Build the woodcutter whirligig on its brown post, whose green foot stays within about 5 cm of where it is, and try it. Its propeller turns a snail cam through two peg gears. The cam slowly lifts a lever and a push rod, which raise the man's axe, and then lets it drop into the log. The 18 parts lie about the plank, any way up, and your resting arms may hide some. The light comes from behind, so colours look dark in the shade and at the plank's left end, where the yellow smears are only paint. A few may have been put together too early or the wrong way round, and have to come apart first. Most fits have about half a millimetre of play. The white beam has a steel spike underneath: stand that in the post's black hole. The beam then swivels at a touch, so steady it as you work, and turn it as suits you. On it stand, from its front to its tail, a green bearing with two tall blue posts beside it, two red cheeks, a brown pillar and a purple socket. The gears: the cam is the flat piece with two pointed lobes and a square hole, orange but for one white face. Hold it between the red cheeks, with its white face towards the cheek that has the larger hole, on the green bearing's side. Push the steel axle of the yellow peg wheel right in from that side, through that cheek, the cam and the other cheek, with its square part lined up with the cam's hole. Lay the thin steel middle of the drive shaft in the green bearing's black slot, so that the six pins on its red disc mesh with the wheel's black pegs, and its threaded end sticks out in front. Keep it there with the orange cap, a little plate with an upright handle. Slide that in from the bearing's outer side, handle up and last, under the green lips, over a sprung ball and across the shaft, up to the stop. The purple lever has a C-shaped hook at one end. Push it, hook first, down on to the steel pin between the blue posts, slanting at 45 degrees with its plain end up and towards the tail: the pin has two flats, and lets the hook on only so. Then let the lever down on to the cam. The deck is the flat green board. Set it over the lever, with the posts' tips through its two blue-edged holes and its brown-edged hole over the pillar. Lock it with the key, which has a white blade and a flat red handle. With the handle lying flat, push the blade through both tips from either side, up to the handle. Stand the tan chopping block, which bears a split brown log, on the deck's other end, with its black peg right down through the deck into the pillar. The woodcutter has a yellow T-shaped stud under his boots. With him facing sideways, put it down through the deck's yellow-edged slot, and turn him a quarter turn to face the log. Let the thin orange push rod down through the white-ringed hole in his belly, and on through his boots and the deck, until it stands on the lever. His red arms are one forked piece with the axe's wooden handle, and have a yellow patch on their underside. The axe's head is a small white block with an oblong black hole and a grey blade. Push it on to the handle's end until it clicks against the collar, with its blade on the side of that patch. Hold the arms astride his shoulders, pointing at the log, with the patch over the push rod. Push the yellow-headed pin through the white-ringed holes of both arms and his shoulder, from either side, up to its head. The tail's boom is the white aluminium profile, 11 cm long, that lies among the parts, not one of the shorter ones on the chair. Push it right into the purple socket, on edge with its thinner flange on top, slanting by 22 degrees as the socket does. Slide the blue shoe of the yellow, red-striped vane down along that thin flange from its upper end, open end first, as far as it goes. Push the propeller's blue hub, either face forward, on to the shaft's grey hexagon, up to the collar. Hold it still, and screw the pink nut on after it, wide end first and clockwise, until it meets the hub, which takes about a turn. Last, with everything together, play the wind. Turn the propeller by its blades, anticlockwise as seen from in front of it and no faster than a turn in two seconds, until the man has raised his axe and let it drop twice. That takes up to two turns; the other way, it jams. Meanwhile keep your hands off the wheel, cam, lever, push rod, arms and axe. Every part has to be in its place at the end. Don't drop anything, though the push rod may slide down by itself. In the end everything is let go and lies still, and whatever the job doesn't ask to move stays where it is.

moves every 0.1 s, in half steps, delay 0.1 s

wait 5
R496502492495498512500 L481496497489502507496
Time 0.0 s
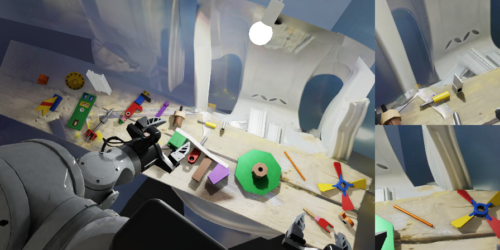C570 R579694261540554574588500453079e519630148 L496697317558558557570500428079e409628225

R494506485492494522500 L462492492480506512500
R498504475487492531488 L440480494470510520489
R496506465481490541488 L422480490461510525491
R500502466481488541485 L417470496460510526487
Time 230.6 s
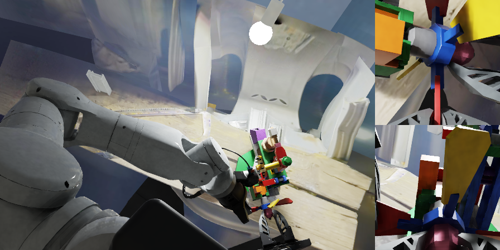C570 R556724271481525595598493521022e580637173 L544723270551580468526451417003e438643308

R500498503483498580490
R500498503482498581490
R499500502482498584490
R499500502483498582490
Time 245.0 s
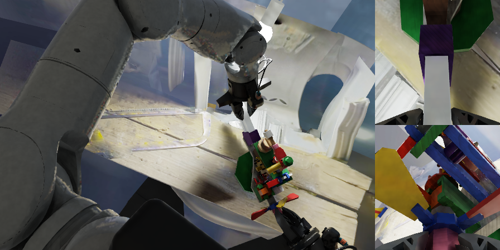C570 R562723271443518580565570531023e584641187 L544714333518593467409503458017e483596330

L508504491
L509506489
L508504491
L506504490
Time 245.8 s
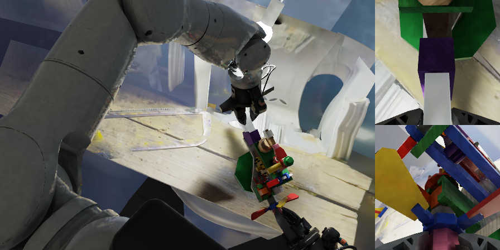C570 R562723271443518580565570531023e584641187 L545716330517593467409502459017e485596329

L503500497
L501502496
L501502496
L503500497
L503500497
L501502496500500500516
L501502496500500500516
L501500496497500500513
hold
L502500504
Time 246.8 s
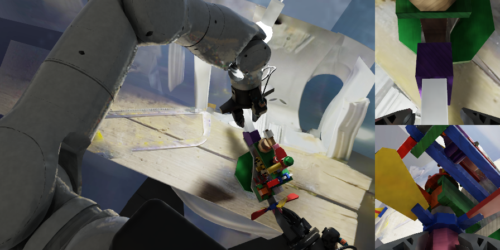C570 R562723271443518580565570531023e584641187 L545716329517593466409502459031e485597329

hold
hold
L499484507
L497470513
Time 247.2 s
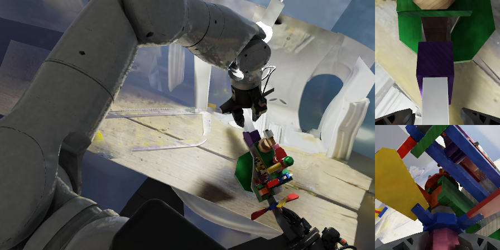C570 R562723271443518580565570531023e584641187 L545716329517592466409502459031e485596329

L492444522503500500505
L489428525503500500505
L448444527510508498509
L409470525514514496506
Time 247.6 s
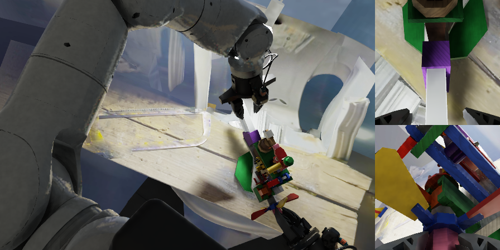C570 R562723271443518580565570531023e584641187 L543706333517593468408503460036e480588331

L381490518513516500505e408458519
L384496517513516500500e408470514
L388496516513514497500
L385496516513516497500
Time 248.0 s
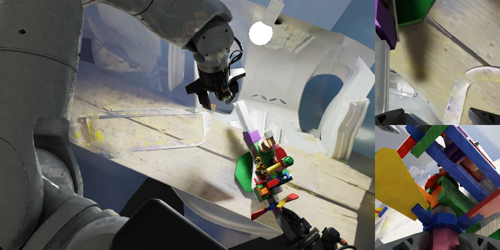C570 R562723271443518580565570531023e584641187 L521704338515596476404508472042e464580334

L384498517513514497500
L384498517514514499500
L384498517514514499500e401488485
L385498516513514497500e393494478
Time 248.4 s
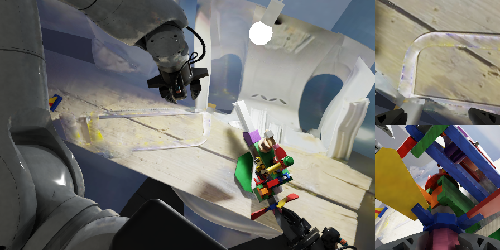C570 R562723271443518580565570531023e584641187 L498703342514598485402512486042e447574333

L388498516513514497500
L388498516513514497500
L387500517513514497500
L387504517513514497500
